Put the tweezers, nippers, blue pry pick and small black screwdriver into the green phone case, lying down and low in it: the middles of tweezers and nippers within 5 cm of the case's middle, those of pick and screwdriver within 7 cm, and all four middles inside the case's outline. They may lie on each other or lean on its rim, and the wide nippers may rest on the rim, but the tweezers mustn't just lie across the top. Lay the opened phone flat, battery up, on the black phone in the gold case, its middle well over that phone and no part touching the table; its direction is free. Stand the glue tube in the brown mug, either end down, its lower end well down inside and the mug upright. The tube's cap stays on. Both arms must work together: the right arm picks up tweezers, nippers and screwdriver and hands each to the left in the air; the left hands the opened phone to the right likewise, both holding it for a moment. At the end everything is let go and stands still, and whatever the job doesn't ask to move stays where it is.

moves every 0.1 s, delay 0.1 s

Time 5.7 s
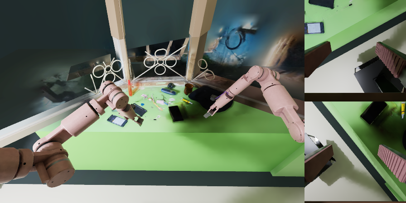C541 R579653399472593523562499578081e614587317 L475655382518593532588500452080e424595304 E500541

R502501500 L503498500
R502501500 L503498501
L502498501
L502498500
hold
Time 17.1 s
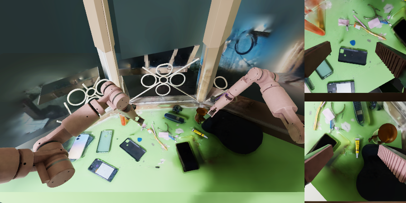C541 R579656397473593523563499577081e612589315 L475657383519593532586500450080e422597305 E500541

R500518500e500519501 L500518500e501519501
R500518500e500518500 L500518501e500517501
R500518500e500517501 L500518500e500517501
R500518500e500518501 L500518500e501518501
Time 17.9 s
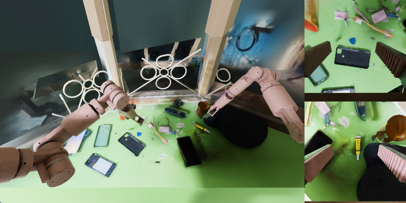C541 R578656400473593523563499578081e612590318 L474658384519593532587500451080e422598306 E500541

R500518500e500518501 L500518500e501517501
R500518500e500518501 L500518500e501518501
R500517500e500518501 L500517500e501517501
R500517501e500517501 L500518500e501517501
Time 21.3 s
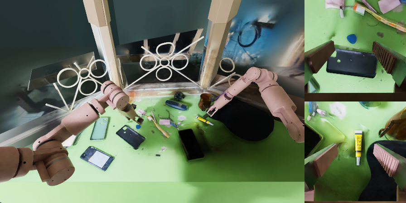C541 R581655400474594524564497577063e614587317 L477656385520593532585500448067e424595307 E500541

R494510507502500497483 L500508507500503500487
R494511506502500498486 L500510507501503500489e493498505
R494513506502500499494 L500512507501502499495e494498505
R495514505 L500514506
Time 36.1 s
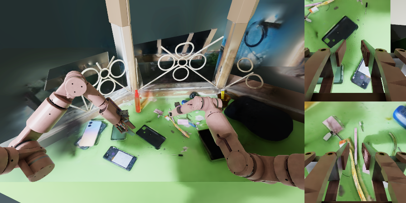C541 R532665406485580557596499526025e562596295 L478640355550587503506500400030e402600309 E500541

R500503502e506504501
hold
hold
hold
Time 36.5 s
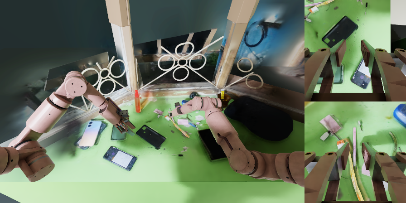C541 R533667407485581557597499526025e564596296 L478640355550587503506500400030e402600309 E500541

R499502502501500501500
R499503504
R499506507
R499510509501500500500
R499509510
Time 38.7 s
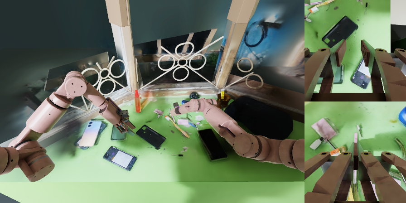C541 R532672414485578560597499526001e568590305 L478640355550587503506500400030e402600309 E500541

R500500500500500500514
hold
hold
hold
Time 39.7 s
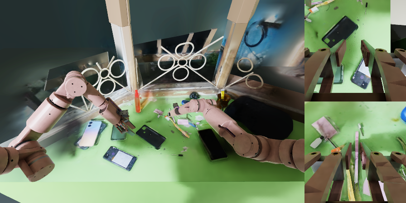C541 R531673414485578560597499526016e568590305 L478640355550587503506500400030e402600309 E500541

R501502500
R500502499500500500484
R500502499500500500484
R500501500500500500492
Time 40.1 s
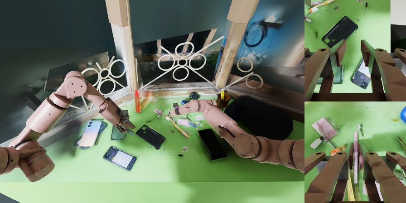C541 R531673414484578560597500525008e568591305 L478640355550587503506500400030e402600309 E500541

R500501500500500500495
R500501500500500500495
R500501500500500500495
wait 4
R500498500 L500503501499501500500
R500496500 L500505502499502500500
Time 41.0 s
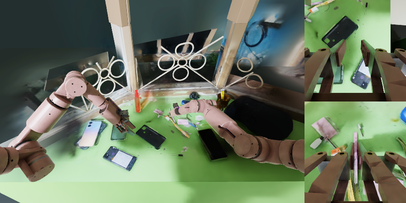C541 R531673414484578560597500526005e568591304 L478640355550587502506499400030e402600309 E500541

R500490500 L501505503
R499483499 L501505502500502500500
R495480493500495500495 L500503501
R491480487500490500495
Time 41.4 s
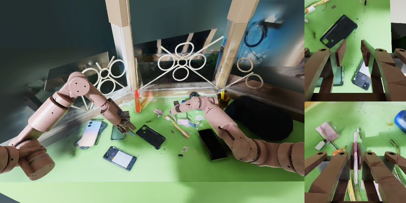C541 R531667413484579560596499527005e567593302 L478642355550587500503499400030e402600310 E500541

R485485478500484500495
R480489470500479501495
R478493465500477501495
R477495463500475500495
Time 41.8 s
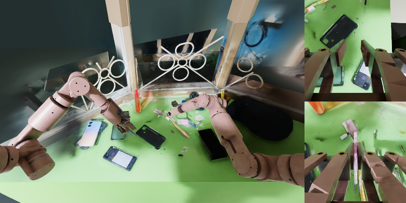C541 R523661401467579552585500553005e567600295 L478642355550587500502499400030e402600310 E500541

R477495463500475500495
R478494464501475500495
R478495463501475500495
R477495463500475500495
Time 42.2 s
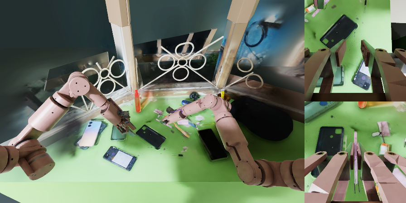C541 R512658384449578536557499582005e571604293 L478642355550587500502499400030e402600310 E500541

R477494463500474500495
R477494464500474500495
R478494466500476500495 L502503500
R478493467500477500495 L504506500
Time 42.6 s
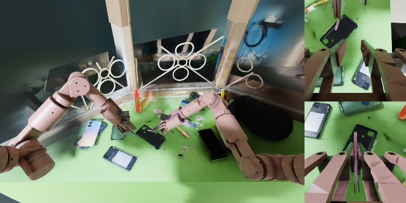C541 R502656367440579512520500598005e573602296 L478642356550587500502499400030e403600310 E500541

R480494475500483500495 L505509500
R482494483500488500495 L506511500
R488495490500493500495 L504509500
R493496497 L503507500
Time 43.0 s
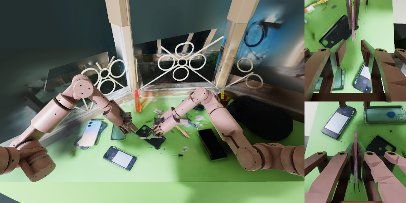C541 R495654357439579498496500600005e571598300 L480645356550586501503499400030e403600309 E500541

R497499500 L502504500
hold
hold
hold
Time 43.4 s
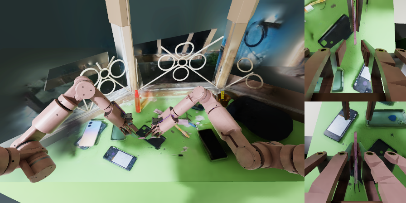C541 R493653356438579497494500600005e570596301 L481646356550587500503499400030e404601309 E500541

L501502499
L502504498500499500500
L504507498
L506509499500499500500
L507511498
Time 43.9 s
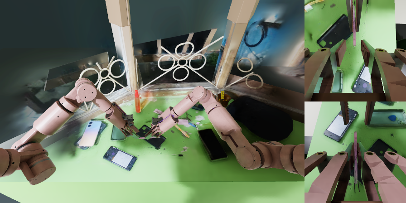C541 R493653356438579497494500600005e570596301 L482648356550586501504499400030e405602308 E500541

L508513498500499500500
L506512499
L505509499
L504506500
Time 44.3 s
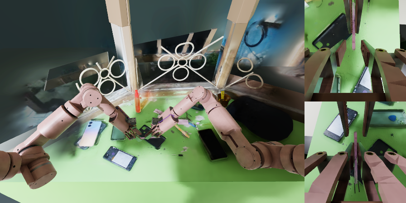C541 R493653356438579497494500600005e570596301 L485653355550586502505499400030e406603306 E500541

L502505500
L500503500500499500471
L500501499500499500471
L500501499500500500483
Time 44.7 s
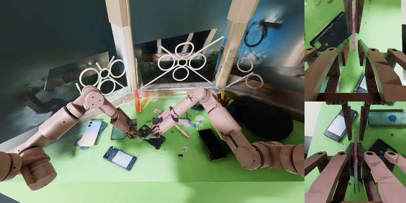C541 R493653356438579497494500600005e570596301 L486655355550587502506499400011e407604306 E500541

hold
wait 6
R500500500500500500519
R500500500500500500519
R499501500500500500515
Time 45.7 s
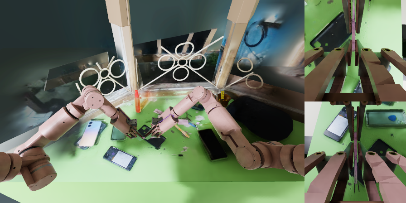C541 R493653356438579497494500600008e570596301 L486655355550587502506499400005e407604305 E500541

hold
hold
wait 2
R503497500
R506493500
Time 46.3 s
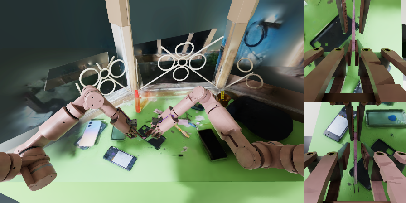C541 R493652356438579497494500600022e571597301 L486655355550587502506499400005e406604305 E500541

R512491500 L498500501500497500496
R518490499500501499500 L495500502500494500496
R524495497500501497506 L489501503500487500496
R527499495500501497506 L485502504500481500496
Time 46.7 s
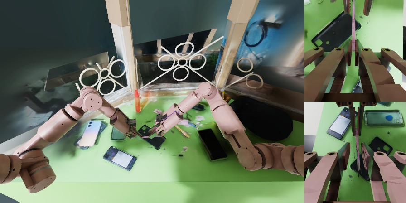C541 R499648355439579497495500600023e573599300 L484654356550587507514499401005e406606303 E500541

R530504494500502496506 L482502504500477500496
R532509492500503495500 L479502505500474500496
R532510492501503496506 L478502505500474500496
R531509491501502496505 L478502504500474499496
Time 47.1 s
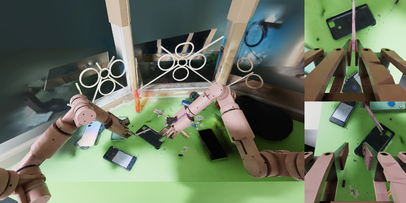C541 R512649352444583499498500600029e578604297 L475655359543587524550500413005e406614294 E500541

R532509491500502495506 L479502504500474499496
R532510492500502495500 L479503504499474500496
R532509492500502495506 L479502505499473500496
R532509491500503496500 L479501505500473500496
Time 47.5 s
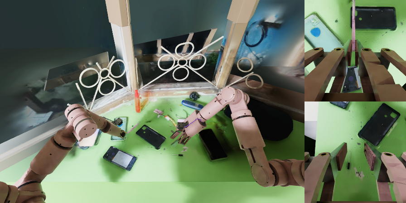C541 R524653349449586501501499600034e584610294 L466655361532587538578499437005e409618285 E500541

R530510492500503496505 L479501504500474500496
R530510492500502495500 L479501505500474500496
R522510494500501497500 L480502505500475500496
R515512496500501498500 L481503505500476500496e506497503
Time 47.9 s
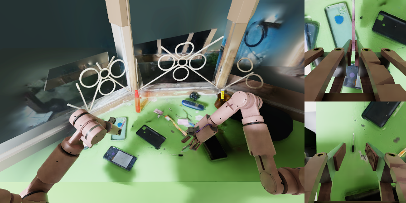C541 R537656345456590502504499600039e591614291 L456655364513587548597499475005e417619279 E500541

R506513497 L485507507500482500496e498498508
R499513499 L488510510500488501496
R497512500 L493513509500493500496
R496511499 L498514509500498500496
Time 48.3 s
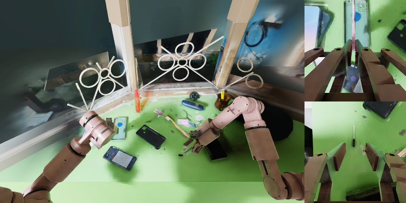C541 R541662344457590503505499600039e594616288 L449659367498587549600500504005e418618280 E500541

R496508499 L499511506e490500508
R498506500 L499507504e489500508
R499503500 L499503502
L501501500
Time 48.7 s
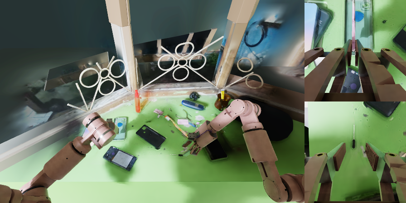C541 R540665344457590503505500600039e593617287 L448663369497587549600500506005e416618282 E500541

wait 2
R499503499500501499500 L500503502
R497505499 L499505503
R495508498 L499507504
R494511498 L499509505
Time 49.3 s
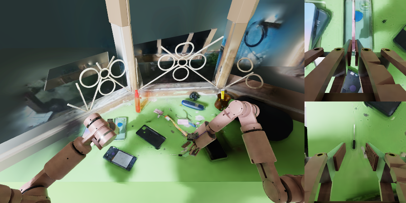C541 R539666344458591503506499600039e592617286 L449665370497587549600500506005e415618282 E500541

R493512498500501500500 L500511506
R493513498 L500512507
R495511499 L499510505e493499506
R497508500 L499507504e493499506
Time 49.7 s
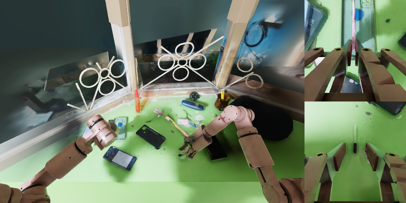C541 R536671343458591504507499600039e591618283 L448669373497587549600500506005e414618283 E500541

R498504500 L499504503
R499502499 L500502501
R499502500500500500460 L500501501500499500514
R500501500500500500460 L500501501500499500514
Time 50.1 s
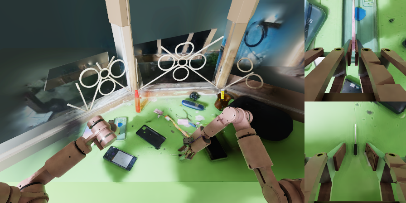C541 R535673343458591504507499600033e591618283 L448671374497587549600500506006e412618284 E500541

R500500499499500500473 L500501500500500500510
R501502499499501500492
R501499499500500500493
R501500500500500500493
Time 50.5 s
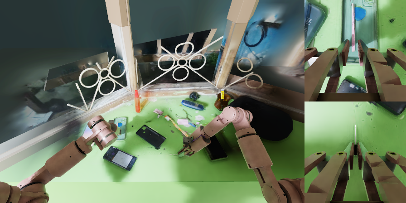C541 R535672343458590504507499600007e590618283 L448671374497587549600500507017e412618285 E500541

R500500500500500500493
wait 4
R500499500 L500496498
R500496500 L500493496
R500490500 L502488493500501500500
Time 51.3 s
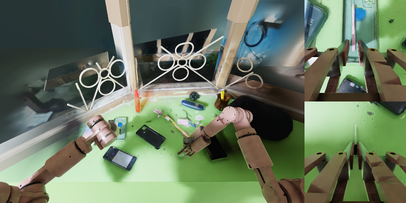C541 R535672343458591503507500600007e590618283 L448670373497587549600500507017e413618285 E500541

R500484500 L502483490500502500500
R493480504 L507482490500508500500
R486479506500499500493 L511482490500513500500
R476481510500497500494 L514484490500519499500
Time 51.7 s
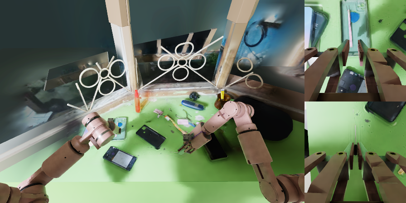C541 R533665343458591503507500600007e588616287 L450662370501587549600500498017e412618284 E500541

R467483513501497500494 L517486491500525500500
R461486515501496501494 L517487492500526500505
R457488516500496501494 L518487493500526500505
R457488516500496500494 L518486494501526500505
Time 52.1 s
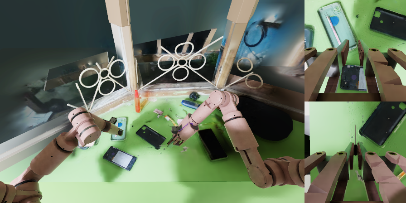C541 R519659349458591501502500600007e580607294 L458656365520587544592500460019e405618288 E500541

R457488515500495500494 L519486494501527499500
R462489512500496500494 L518487493500527500500
R466489510 L518486494500526500500
R476492506500498500494 L519485495501526500500
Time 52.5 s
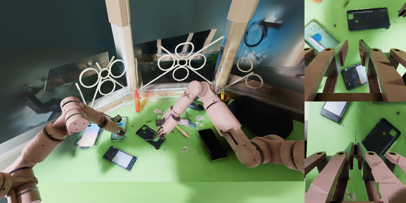C541 R502655355458591499496500600007e569593302 L468650361537587532567499425022e399613296 E500541

R484494502 L518486494501526500500
R491496501 L518486494500526500505
R497498500 L517486494500526500505
L517490495500522500505
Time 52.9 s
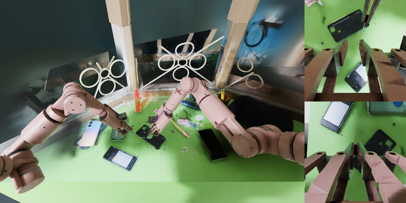C541 R496652356458591498494500600007e565586305 L476645357548587514530499405024e397605306 E500541

L516495497500518500500
L513501498500512500500
L510506499500506500500
L507508499500503500500
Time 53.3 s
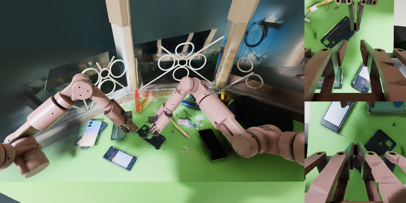C541 R496652356458591498494500600007e565586305 L481643356550587503508499400027e399598312 E500541

L504507500
L502503500
hold
hold
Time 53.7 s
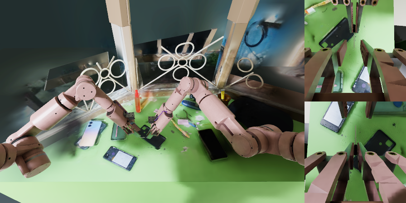C541 R496652356458591498494500600007e565586305 L484645356550587502505499400027e401597312 E500541

hold
L501503500
L502505500
L504507500
L506509499
L506511499
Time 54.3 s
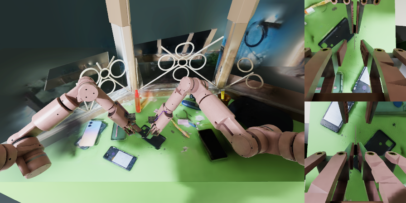C541 R496652356458591498494500600007e565586305 L485647356550586502505499400027e401598311 E500541

L507513500
L506511500
L505509500
L503507500
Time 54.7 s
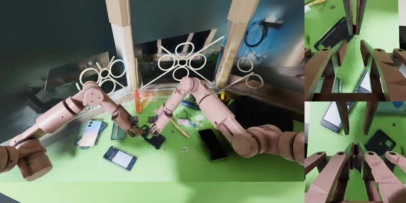C541 R496652356458591498494500600007e565586305 L488651356550586502505499400027e403599310 E500541

L502504499
L501502500500500500473
L500501500500500500473
L500501500500500500485
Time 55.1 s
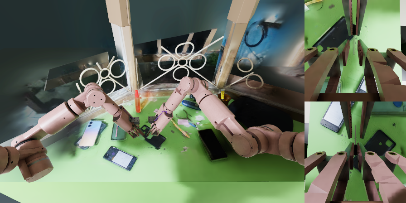C541 R495652356458591498495499600007e565586305 L489653356550586502505499400008e404599310 E500541

hold
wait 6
R500500500500500500518
R499500500500500500518
R499501500500500500514
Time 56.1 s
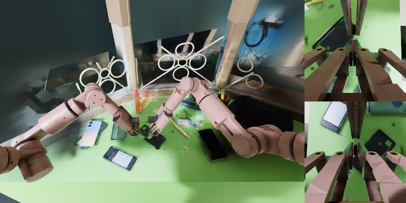C541 R495652357458591498495499600014e565586305 L489653356550586502505499400001e404599310 E500541

R500501500
hold
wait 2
R502496500
R504492501
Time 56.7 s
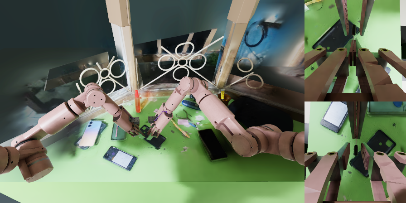C541 R495652356458591498495500600022e565586305 L489653356550586502505499400001e404599310 E500541

R511491505500503500500 L498500501500497500500
R518491508500505500500 L495500502500493500500
R527496515500509500500 L490502503500487500500
R534500520500513500500 L486503505500482500500
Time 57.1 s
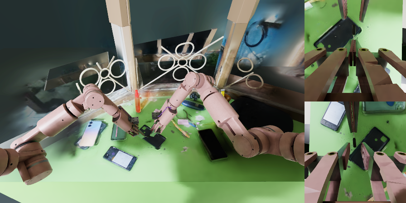C541 R501647359458591501500499600022e568588305 L487653357550586506514499401001e403602308 E500541

R538505522500514499500 L483503506500477500500
R540508525500515499500 L481502506500474500500
R540509525500516500500 L481503505500474500500
R540509525500516500500 L480503506500474500500
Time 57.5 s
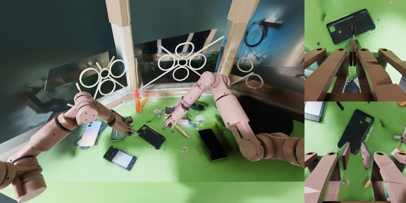C541 R517649369459591510523499597022e575594305 L479653361543587524549499413001e402610300 E500541

R541509525500516500500 L481503506500474499500
R541509525500516499500 L481503506500473500500
R541509524500516499500 L481503506500473500500
R540508524500516500500 L481502506500474500500
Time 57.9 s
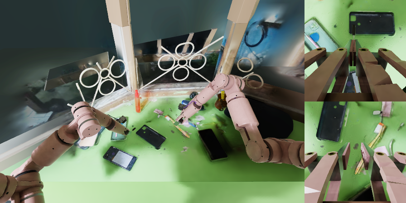C541 R535653380463591519546500589022e582598306 L469654364529587540581500442001e406615292 E500541

R540509525500516500500 L481502506500474500500
R540509525499516500500 L481502506500474499500
R538509523499515500500 L482503506500475500500
R535510522500514499500 L483504507500476500500
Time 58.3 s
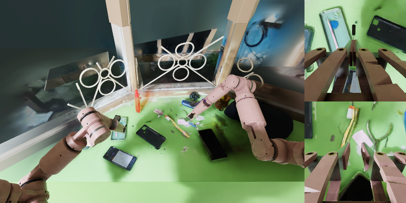C541 R552657391469591527567501575022e587599307 L461655367511586549598500479001e414617287 E500541

R524513518500510499500 L487507508500482500500
R515514514500507500500 L490510509499487500500
R506514509500504500500 L494513509499492500500
R499515506 L498514509e492499507
